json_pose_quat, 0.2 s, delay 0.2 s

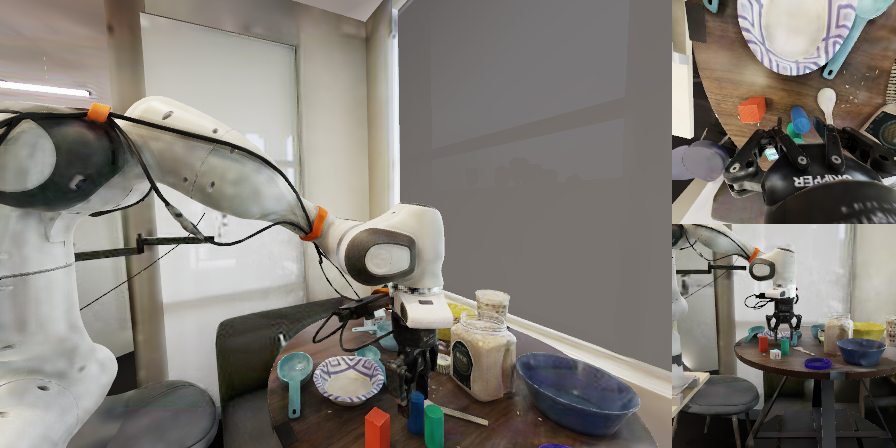R 528 -112 52, -2 0 -100, 95 32 -2, 58. Camera 216 -460 400, 43 90 -7, 90 -44 -2
{"arm": {"position": [0.528, -0.112, 0.052], "rotation": [0.008, -0.583, -0.812, 0.004], "gripper": 0.058}}

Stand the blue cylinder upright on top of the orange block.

{"arm": {"position": [0.534, -0.113, 0.038], "rotation": [-0.002, -0.581, -0.814, 0.000]}}
